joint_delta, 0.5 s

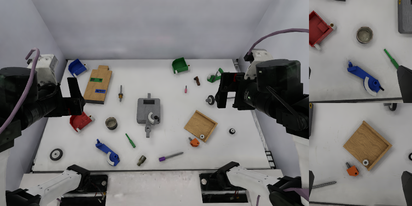R joints 25 65 108 -84 14 17, 200 -247 389, 77 8 -63, 5 -100 -7, 93. L joints -22 61 107 -84 -13 -15, 186 266 393, 80 -7 -60, -3 -100 6, 93. Camera -109 9 852, 53 -2 -85, -2 -100 1

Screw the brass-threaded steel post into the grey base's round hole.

R553471488426556548500 L451475499421439454500
